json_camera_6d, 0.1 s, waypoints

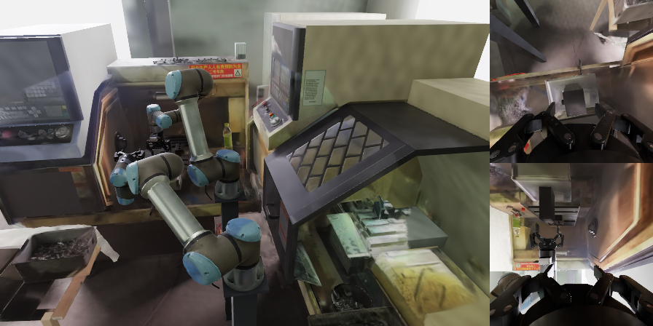R -616 -71 1648, -13 -47 87, -99 6 -12, 88. L -529 -45 1887, -1 88 48, -100 -2 1, 87. Camera 1223, 0 -88 -47
{"right": {"position": [-0.616, -0.071, 1.648], "rotation": [-0.003, 0.883, 0.470, -0.991, 0.061, -0.121], "gripper": 0.088}, "left": {"position": [-0.529, -0.045, 1.887], "rotation": [-0.024, 0.478, -0.878, -1.000, -0.025, 0.014], "gripper": 0.087}}

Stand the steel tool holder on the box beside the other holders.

{"right": {"position": [-0.616, -0.070, 1.649], "rotation": [0.003, 0.885, 0.466, -0.991, 0.066, -0.120], "gripper": 0.088}, "left": {"position": [-0.528, -0.050, 1.885], "rotation": [-0.289, 0.458, -0.841, -0.957, -0.149, 0.248], "gripper": 0.087}}
